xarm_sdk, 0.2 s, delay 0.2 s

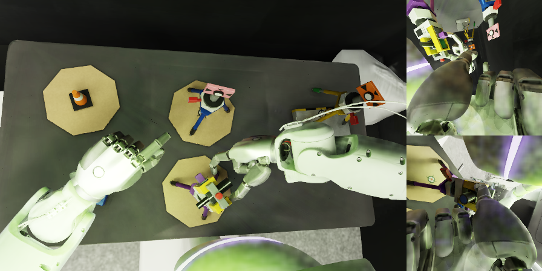R 296 -16 220, -63 34 -70, -78 -26 57, 68, tips -59 -50 202, -58 -131 201, -29 -73 101, -9 -77 96, 11 -85 87. L 393 136 303, 45 -74 -50, 55 -21 81, 30, tips -45 77 196, -45 115 195, -23 80 98, -2 81 92, 15 86 84. Camera 324 163 857, 14 -20 -97, -11 -98 19
right.set_servo_cartesian([296.3, -15.7, 219.5, 141.0, 25.6, -90.5])
right.set_gripper_position(622)
right.move_thumb(-59.3, -50.4, 201.9)
right.move_index(-57.8, -130.9, 201.2)
right.move_middle(-29.1, -73.5, 100.8)
right.move_ring(-9.0, -76.8, 96.0)
right.move_little(10.5, -84.5, 87.1)
left.set_servo_cartesian([392.8, 135.6, 302.6, 121.9, 18.3, 42.4])
left.set_gripper_position(266)
left.move_thumb(-45.4, 77.0, 195.5)
left.move_index(-44.8, 114.6, 194.8)
left.move_middle(-23.2, 80.1, 98.2)
left.move_ring(-2.2, 81.1, 92.5)
left.move_little(15.0, 85.7, 84.0)

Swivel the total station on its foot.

right.set_servo_cartesian([293.2, -15.5, 219.5, 141.0, 25.7, -90.7])
right.set_gripper_position(636)
right.move_thumb(-59.2, -51.0, 201.9)
right.move_index(-57.8, -130.7, 201.2)
left.set_servo_cartesian([392.7, 135.4, 302.5, 121.9, 18.3, 42.4])
left.set_gripper_position(285)
left.move_thumb(-45.2, 77.6, 195.3)
left.move_index(-44.7, 114.2, 194.7)
left.move_ring(-2.3, 81.2, 92.4)
